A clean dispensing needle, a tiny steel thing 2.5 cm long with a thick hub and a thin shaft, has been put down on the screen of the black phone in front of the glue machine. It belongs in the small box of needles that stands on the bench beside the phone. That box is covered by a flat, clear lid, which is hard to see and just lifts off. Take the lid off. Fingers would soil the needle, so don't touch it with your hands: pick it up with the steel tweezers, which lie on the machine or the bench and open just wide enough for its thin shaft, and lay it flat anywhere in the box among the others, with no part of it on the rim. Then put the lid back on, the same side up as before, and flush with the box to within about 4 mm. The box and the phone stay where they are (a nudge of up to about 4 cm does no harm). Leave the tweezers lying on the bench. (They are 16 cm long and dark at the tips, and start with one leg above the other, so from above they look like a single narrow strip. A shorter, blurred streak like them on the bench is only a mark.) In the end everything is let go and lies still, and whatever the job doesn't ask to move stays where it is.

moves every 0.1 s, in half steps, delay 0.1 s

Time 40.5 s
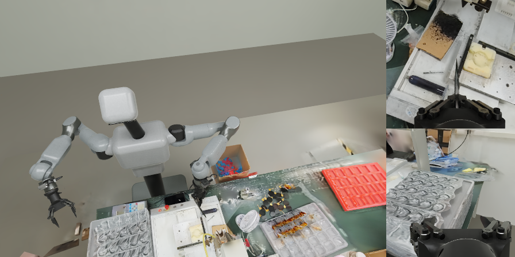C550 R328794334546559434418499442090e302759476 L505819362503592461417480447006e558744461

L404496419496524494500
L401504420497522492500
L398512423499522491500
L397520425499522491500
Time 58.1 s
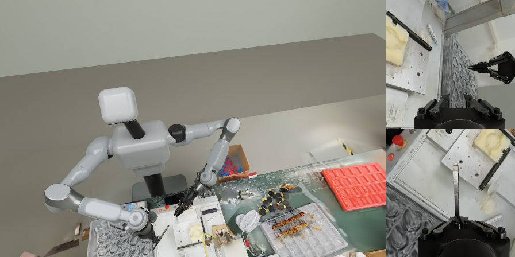C550 R450814315517598491576481437006e348722340 L470810346435539434459410487026e558746466

L473478450497500512500
L488490476500500506500
L497498492
hold
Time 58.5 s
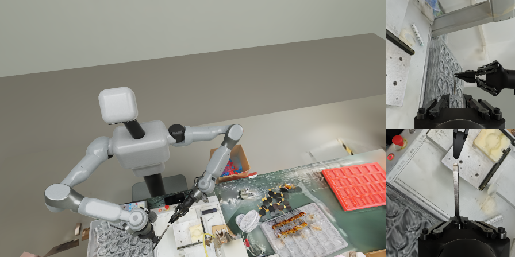C550 R450814315517598491576481437006e348722340 L465806337432533434466407488026e560742451

hold
hold
L486506481
L471514464
L460520449
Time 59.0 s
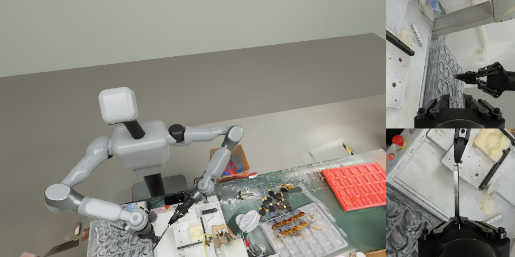C550 R450814315517598491576481437006e348722340 L463807335432533434466407488026e560742447

L459524442
L463522444
L468520452
L485510472
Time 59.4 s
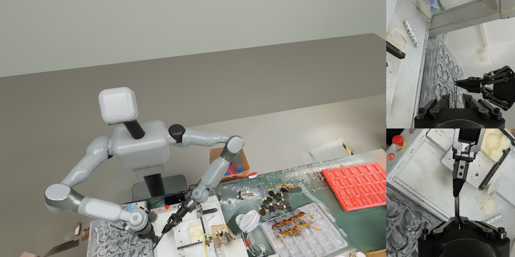C550 R450814315517598491576481437006e348722340 L455811324432533434466407488026e559741428

L498502490
L503500497500498500474
L501500498499498502474
L500500500499500502485
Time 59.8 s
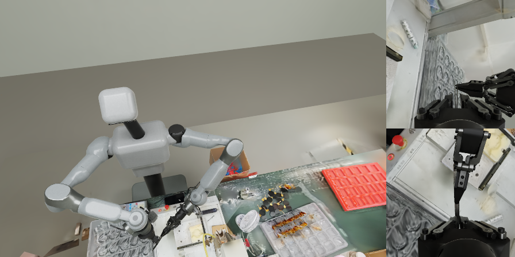C550 R450814315517598491576481437006e348722340 L454812322432533434466407488009e558741424

hold
hold
hold
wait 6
R500500500500500500513
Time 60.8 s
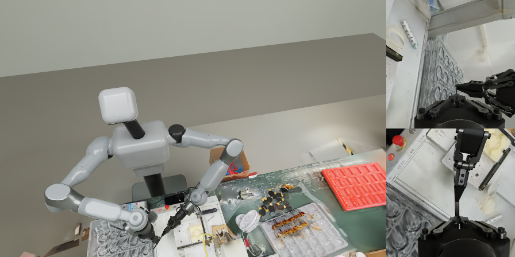C550 R450814315517598491576481437006e348722340 L454812322432532434467406489003e558741424

R500500500500500500513
R500500500500500500510
hold
hold
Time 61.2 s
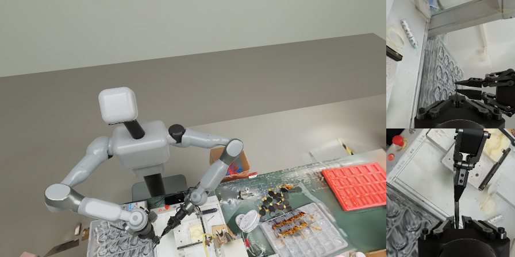C550 R450814315517598491576481437018e348722340 L454812322432532434467406489003e558741424

hold
hold
L500500500500500500514
L500500500500500500505
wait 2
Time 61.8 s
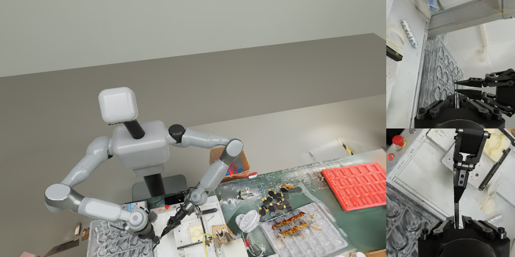C550 R450814315517598491576481437018e348722340 L454812322432532434467406489007e558741424

hold
hold
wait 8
R495476502
R490450504
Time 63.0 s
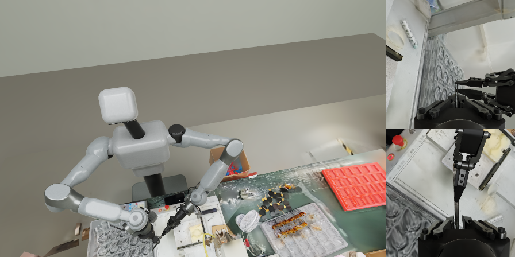C550 R449814315517598491576481437018e347721341 L454812322432532434467406489005e558741425

R471432501 L501498529506500502500
R451430497 L503494555510500506500
R429444488498500499511e436456539 L498490594519500512500
R417458481499500497511e430460545 L495488617524500516500
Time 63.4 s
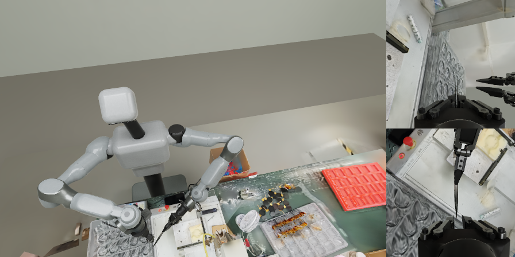C550 R442802315517598491576481438019e340716344 L455812329432534435470406483005e559742432

R408468477500500500515 L492492631527504520500
R407470479500502500509 L488496634527506518500
R426476485500502500509 L489504632526506515500
R442482489500502500505 L485508632526506515500
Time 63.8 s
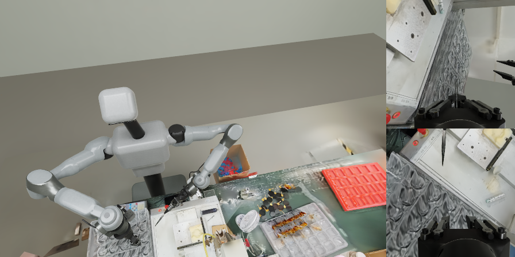C550 R425796310517598491576481438035e328712352 L454812356426537444480408466005e559744458

R470492494e483478521 L488526629529508508500
R489498500e498472514 L491536626531508504500
L505548619532506496500
L516560613533504488500e463478574
